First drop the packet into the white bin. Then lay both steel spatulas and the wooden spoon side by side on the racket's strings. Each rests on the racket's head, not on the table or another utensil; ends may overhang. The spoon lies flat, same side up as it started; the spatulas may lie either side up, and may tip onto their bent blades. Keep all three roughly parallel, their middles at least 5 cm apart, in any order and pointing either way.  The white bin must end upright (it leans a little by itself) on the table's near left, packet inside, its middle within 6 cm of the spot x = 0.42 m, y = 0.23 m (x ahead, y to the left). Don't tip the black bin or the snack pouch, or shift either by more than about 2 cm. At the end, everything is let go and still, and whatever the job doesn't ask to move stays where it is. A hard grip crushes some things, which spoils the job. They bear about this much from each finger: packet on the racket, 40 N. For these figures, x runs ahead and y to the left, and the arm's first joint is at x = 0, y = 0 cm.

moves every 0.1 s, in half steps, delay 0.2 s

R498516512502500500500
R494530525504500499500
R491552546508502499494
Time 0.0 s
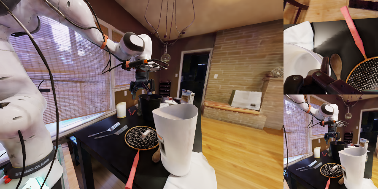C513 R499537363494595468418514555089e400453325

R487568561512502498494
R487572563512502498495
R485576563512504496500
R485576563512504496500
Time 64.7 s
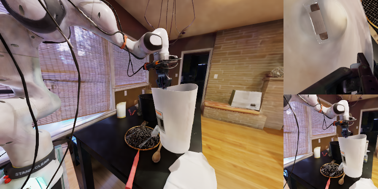C513 R534530386512599492459512590004e421458334

R498504498
R479504509
R463502520
R439502536
R420500547
R414498549500500500496
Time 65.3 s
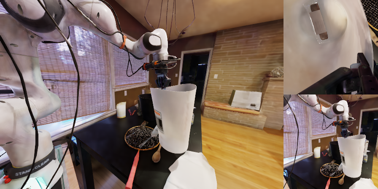C513 R530531389510599492458512590004e418457334

R411498550
R412498548
R412500546
R436500532
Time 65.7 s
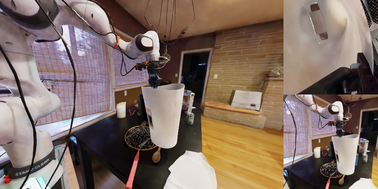C513 R518530396510599492458511590004e411456335

R438500532502502500496
R435500536
R426502544
R443500535
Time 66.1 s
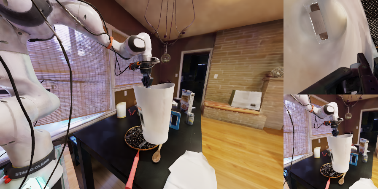C513 R508530401509599492458511590004e405455336

R437498538
R433498539500500500496
R424498546
R441498535
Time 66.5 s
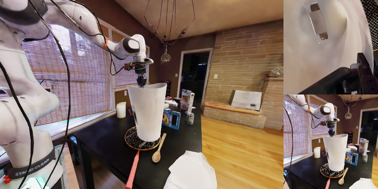C513 R497531408508599492458510590004e399454336

R437496538
R433496539502502500496
R424496544
R441496535
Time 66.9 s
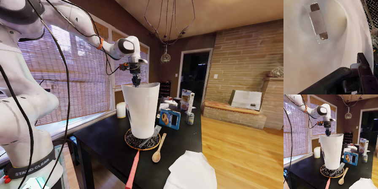C513 R487531414508599493458510590004e394454336

R437496536500500502496
R433496539
R424496546
R441496537
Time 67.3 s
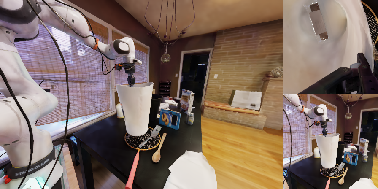C513 R478531418507599493458510590004e391454336

R437496538
R433494541502502502496
R424494546
R441494537
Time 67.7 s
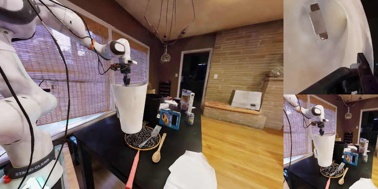C513 R467531425506600493458509590004e388454336

R437494538
R433494541
R422496548502500502496
R439494538
